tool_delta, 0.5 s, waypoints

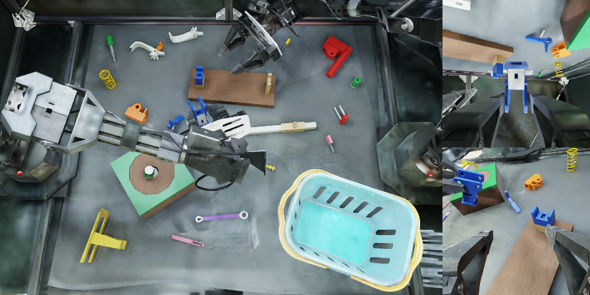R 6 743 470, -80 29 -52, -44 29 85, 61. L -59 719 328, -36 59 72, -91 -6 -41, 28. Camera 862, -2 95 32, 100 2 0

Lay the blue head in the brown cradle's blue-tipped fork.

R493540485493498466501 L477495535485531468472
